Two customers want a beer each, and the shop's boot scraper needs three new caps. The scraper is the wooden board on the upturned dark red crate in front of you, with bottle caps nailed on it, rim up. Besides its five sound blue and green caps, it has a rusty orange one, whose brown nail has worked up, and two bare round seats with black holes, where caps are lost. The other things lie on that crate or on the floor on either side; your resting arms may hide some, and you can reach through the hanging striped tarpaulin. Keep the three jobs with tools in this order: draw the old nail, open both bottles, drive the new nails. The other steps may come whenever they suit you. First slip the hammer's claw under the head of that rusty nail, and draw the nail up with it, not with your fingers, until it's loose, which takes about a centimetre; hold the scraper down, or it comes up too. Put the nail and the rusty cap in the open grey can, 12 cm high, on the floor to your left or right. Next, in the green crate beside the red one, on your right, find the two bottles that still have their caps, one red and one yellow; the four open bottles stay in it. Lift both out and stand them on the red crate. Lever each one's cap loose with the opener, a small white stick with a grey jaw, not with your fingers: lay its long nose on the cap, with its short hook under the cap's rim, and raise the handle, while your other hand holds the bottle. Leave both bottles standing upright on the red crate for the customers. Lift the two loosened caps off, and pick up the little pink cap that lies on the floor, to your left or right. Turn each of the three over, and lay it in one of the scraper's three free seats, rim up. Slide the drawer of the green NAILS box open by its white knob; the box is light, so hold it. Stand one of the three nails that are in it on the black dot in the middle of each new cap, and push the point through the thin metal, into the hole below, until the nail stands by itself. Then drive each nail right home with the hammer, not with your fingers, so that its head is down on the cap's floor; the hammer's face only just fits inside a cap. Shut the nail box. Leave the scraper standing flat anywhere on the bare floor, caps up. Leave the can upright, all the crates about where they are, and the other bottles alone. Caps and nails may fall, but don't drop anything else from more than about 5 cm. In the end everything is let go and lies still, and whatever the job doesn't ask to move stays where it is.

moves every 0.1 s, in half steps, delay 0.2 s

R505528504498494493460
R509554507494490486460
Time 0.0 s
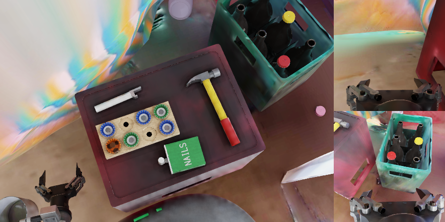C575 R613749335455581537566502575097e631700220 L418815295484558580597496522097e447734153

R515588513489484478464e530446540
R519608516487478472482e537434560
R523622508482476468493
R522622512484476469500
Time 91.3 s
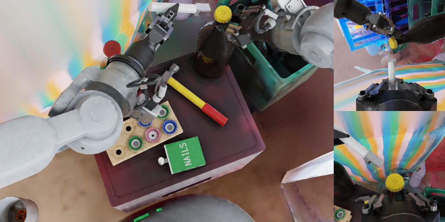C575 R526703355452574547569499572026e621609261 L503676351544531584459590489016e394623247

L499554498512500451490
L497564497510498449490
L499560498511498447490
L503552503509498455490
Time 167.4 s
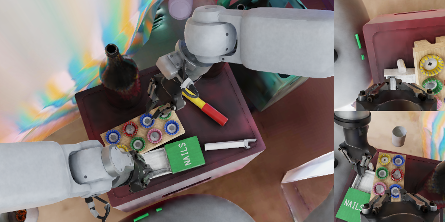C575 R487738311459586471441500581016e595634306 L490759282534593510473499596003e405621257

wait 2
L500480500
L500458500
L500438500488484492498
L497432497475466485498e455484446
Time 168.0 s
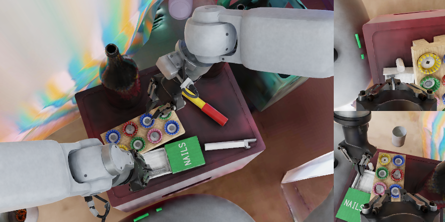C575 R487738311459586471441500581016e595634306 L490755283534593511472499596003e403620254

L492452508470456479498e448506454
L493476510467450478498
L487490509462448479498
L488494507463450477498
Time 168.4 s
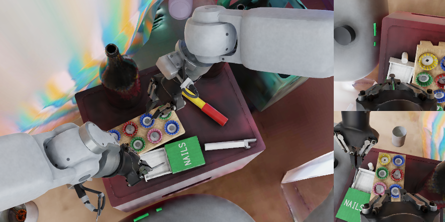C575 R487738311459586471441500581016e595634306 L489745283545589502447525581003e396618246

L487494509463450475498
L486492506461450475498
L485492508461450477498e477516479
L485492508461450475498e483512481
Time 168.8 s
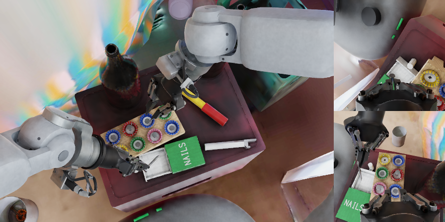C575 R487738311459586471441500581016e595634306 L487743284561579497430555546003e389624241

L483492508459452474498
L481492507459452474498
L483492508462452473498
L484492506460452472498
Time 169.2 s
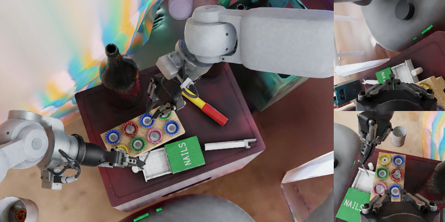C575 R487738311459586471441500581016e595634306 L485740286576565500435576501003e384628236

L484492506459452474498e482516476
L486494506461452475498
L487494503461452475498
L487494501461452475498
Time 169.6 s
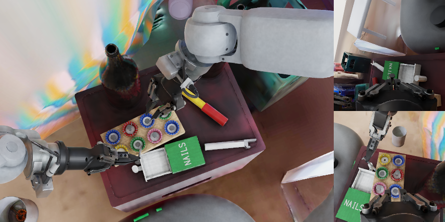C575 R487738311459586471441500581016e595634306 L482737289585550514459581458003e379632230

L488494499461452475498
L490492499461452475498
L490492499461452475498e476524445
L490490499462452473498e474528439
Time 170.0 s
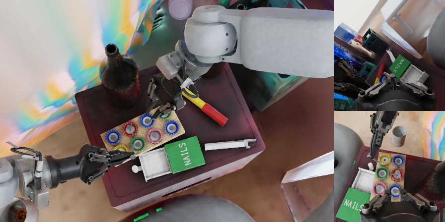C575 R487738311459586471441500581016e595634306 L479735291585540533496569427003e375635223

L492488500462452473498
L492488498461452475498
L492486498461452475498
L492484500462452473498e487516442
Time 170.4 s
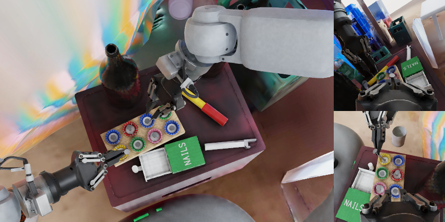C575 R487738311459586471441500581016e595634306 L475733293576537553536543417003e371639212

L489484501462454473498e489518443
L489482503460454472498
L495500503470466481498
L502518499483480487498
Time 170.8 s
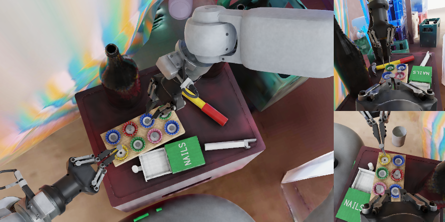C575 R487738311459586471441500581016e595634306 L471732294561542567570509430003e369641204

L503528497491492493498
L503526497
L500514500
L498506499e499508496
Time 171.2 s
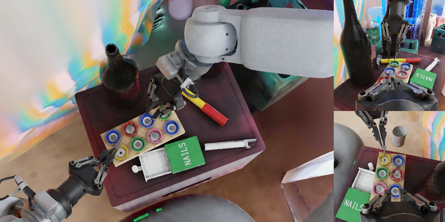C575 R487738311459586471441500581016e595634306 L471735294558544569577500436003e369643205

Le498506493
hold
hold
hold
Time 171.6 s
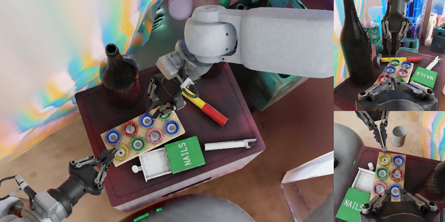C575 R487738311459586471441500581016e595634306 L471736294558544569577500436003e369644205

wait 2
L501506496
L502512492
L499514496
L499514498
L498510499
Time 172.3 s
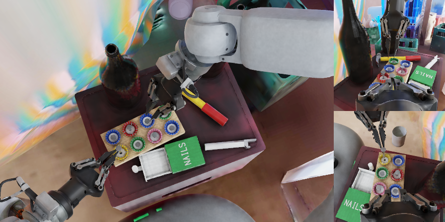C575 R487738311459586471441500581016e595634306 L471738293558544569576500436003e369645206

L500508500
L500508500498500499498
L498508499
L498516499
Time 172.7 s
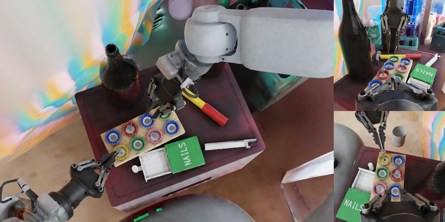C575 R487738311459586471441500581016e595634306 L471740293558544568577499436003e369646207

L499524498499500502498
L497522497
L497514497
L497510497
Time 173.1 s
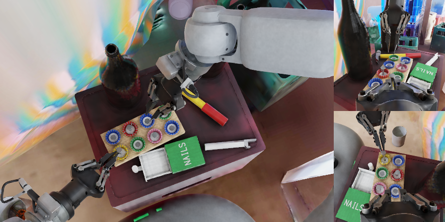C575 R487738311459586471441500581016e595634306 L471741293558543569576500436003e369647209

L497508497
L497508497
L497508497
L497508497
L499506498
L501504498
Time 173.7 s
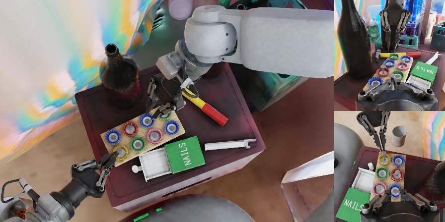C575 R487738311459586471441500581016e595634306 L471742293558544569576500436003e369647209

L501504498
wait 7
L500508500
L500514500
L500518500
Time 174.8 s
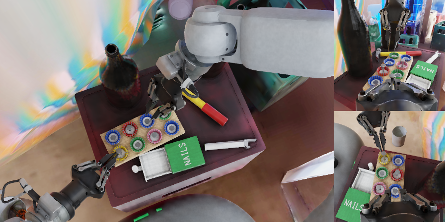C575 R487738311459586471441500581016e595634306 L471743293558544569577500436003e369647210

L501514502
L501508502
L499504502
hold
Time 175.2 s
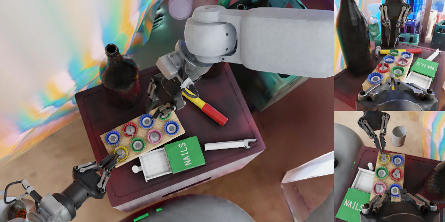C575 R487738311459586471441500581016e595634306 L471746293558544568577499436003e369649212

hold
R500500500500500500484 L499500502500500500514
R500500500500500500484 L499500502500500500514
R500500500500500500492 L499498502500500500511
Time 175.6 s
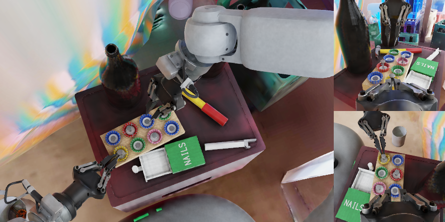C575 R487738311459586471441500581010e595634306 L471746293558545568577499436005e369649213

L501494502
L501494502
L501494502
L501494502
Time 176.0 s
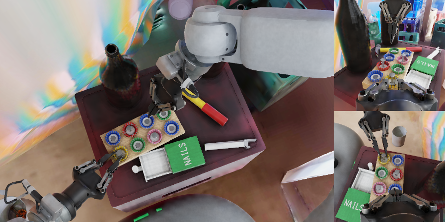C575 R487738311459586471441500581000e598635305 L471747293558545568576499436016e369648211

R518498488499506504500 L495490496
R534494476495512509500 L491484489
R557498460491518516500 L488466482
R572502451488522520500 L487450480
R575520446486524519500 L496442491491502504500
R570532449488524520500 L508442502481504509500
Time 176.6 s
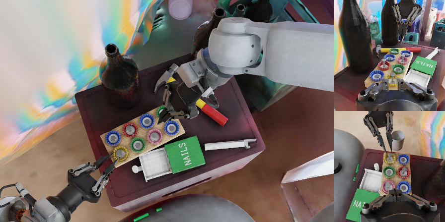C575 R496738304448581472450499587000e612641295 L467742290557546568577499436016e369645205

R556534455489518516500 L533460507472498517500e512450532
R543534464490516512500 L551490504466490524500e525448611
R529524479495510509500 L550506485464488523500
R521518485496508507500 L533516472461484522500
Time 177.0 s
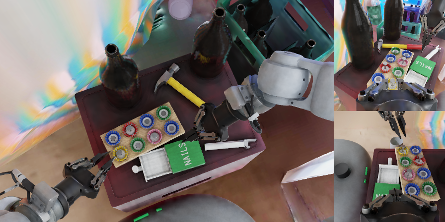C575 R508744296436573474462499592000e629652278 L470737290547567558581495441016e372636207

R510508494 L527524470471482521500
R503504497 L532526476486484521500
L530526475490488514500
L526516482495492509500e533520569
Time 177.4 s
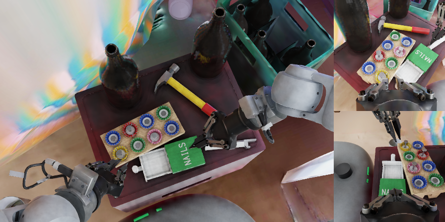C575 R510746294433570475465500594000e633655272 L474743284526585546589497455016e380629230

L512506493499496504500e514518533
L511500497
L503498503
L503498503
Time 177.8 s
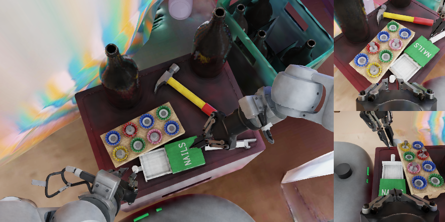C575 R510746294433570475465500594000e633655272 L477746282521587545591500458016e386631242

L501498502
L501498502
L503496503
L501498502
hold
L501498502
L501498502
L501498502
hold
R502514499 L507522512502498501511
R503526497499496502500 L513548522502498501511
R507538496 L508554515500500500508
